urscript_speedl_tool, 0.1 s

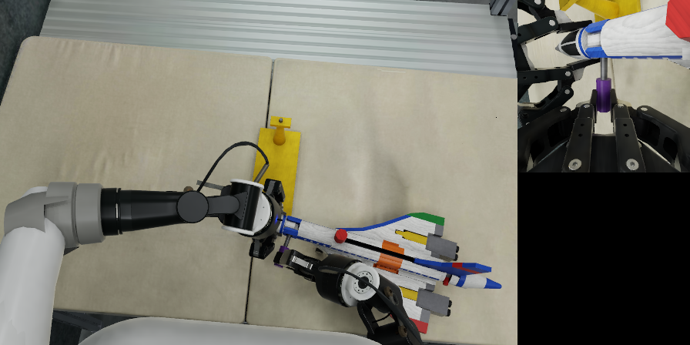R 46 875 203, -62 68 39, 67 72 -18, 17. L 35 873 273, 29 94 19, -23 26 -94, 37. Camera 962, 0 92 40, 100 0 0

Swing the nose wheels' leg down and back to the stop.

speedl(in_tool([0.019, -0.001, 0.002, 0.00, 0.00, 0.00]), a=5) # right
rq_move(255) # right
speedl(in_tool([0.000, 0.000, 0.000, 0.00, 0.00, 0.00]), a=5) # left
rq_move(156) # left
